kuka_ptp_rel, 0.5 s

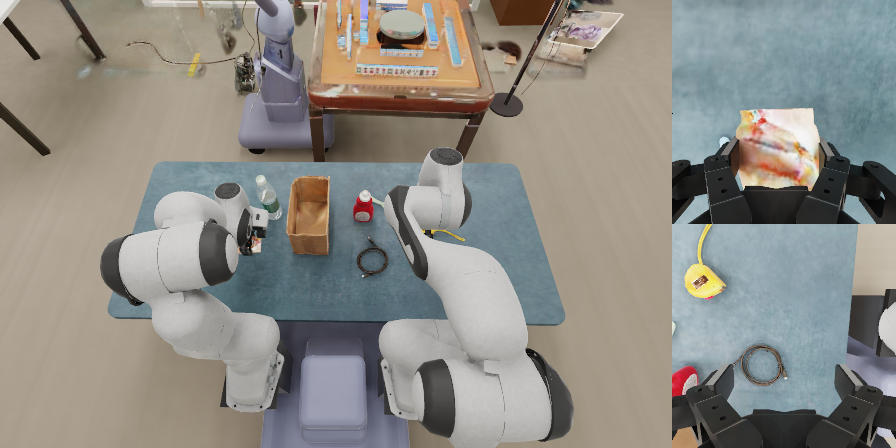R joints 0 -40 0 -154 -1 112 44, 321 -249 300, -5 -1 -100, -100 -2 5, 85. L joints 0 -5 9 -160 6 156 46, 372 305 95, -1 3 -100, -100 -4 0, 59. Camera -185 -37 1224, 50 3 -87, 4 -100 -1

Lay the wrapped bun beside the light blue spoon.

L: PTP_REL {A1 0.89, A2 7.41, A3 -0.67, A4 0.19, A5 -2.30, A6 7.12, A7 2.23}
L: GRIP(19.5)
